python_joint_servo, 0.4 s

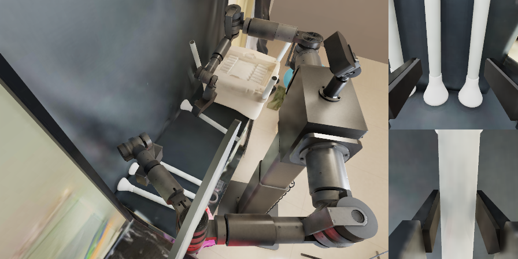R joints -2 75 -12 -89 74 80 105, 468 -226 95, 22 -11 -97, -47 -88 -1, 26. L joints -5 78 13 -53 82 -80 -30, 601 228 156, 8 0 -100, 17 99 1, 53. Camera 337 602 1076, 11 -58 -80, -98 -20 0
right.servo_j([-0.034, 1.308, -0.201, -1.548, 1.294, 1.405, 1.831])
right.gripper.move(0.026)
left.servo_j([-0.080, 1.354, 0.221, -0.926, 1.436, -1.399, -0.525])
left.gripper.move(0.053)

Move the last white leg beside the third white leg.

right.servo_j([-0.031, 1.329, -0.193, -1.524, 1.299, 1.406, 1.821])
right.gripper.move(0.000)
left.servo_j([-0.077, 1.353, 0.223, -0.927, 1.437, -1.399, -0.522])
left.gripper.move(0.054)
